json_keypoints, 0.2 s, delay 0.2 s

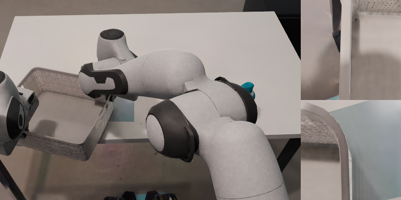R 671 102 111, 3 12 -99, -26 -96 -12, 4. L 515 365 112, 14 3 -99, 96 -27 12, 4. Camera -106 -39 948, 67 0 -74, 0 -100 0
{"right": {"points": [667.3, 88.2, 230.2, 673.9, 113.8, 112.5, 667.6, 90.7, 109.6]}, "left": {"points": [498.4, 361.2, 231.0, 526.3, 361.7, 113.7, 503.3, 368.1, 110.7]}}

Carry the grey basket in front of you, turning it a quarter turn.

{"right": {"points": [655.4, 67.2, 257.5, 664.0, 90.0, 139.6, 656.8, 71.5, 137.1]}, "left": {"points": [514.7, 355.2, 258.3, 540.7, 353.8, 140.7, 522.3, 361.0, 138.3]}}
